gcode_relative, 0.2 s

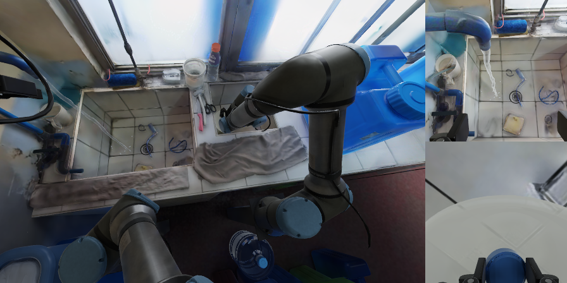R 542 -236 140, 0 23 -97, -79 -59 -14, 44. L 372 358 724, 48 0 -88, -2 -100 -1, 88. Camera 73 -1 1060, 36 -14 -92, -17 -98 8

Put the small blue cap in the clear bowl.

T1 G91 G1 X0.0 Y0.0 Z9.8 A0.0 B0.0 C0.0 S54.6
